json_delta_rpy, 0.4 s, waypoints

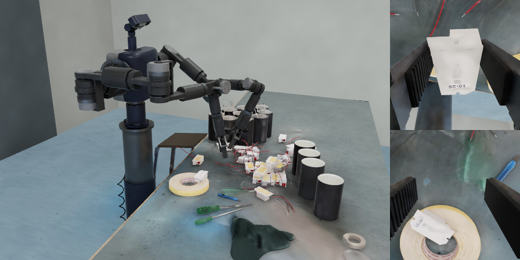R 520 -110 179, 16 12 -98, 48 -88 -3, 61. L 488 110 134, -40 -17 -90, 41 -91 -1, 42. Camera 958 -1669 885, -33 88 -34, 94 35 0

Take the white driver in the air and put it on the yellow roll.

{"right": {"position": {"x": -40.6, "y": 90.4, "z": 75.9}, "rotation": {"roll": 2.0, "pitch": -7.0, "yaw": 20.9}, "grip": 0.83}, "left": {"position": {"x": 24.8, "y": -78.6, "z": 74.7}, "rotation": {"roll": 0.4, "pitch": -0.6, "yaw": 26.1}, "grip": 0.48}}
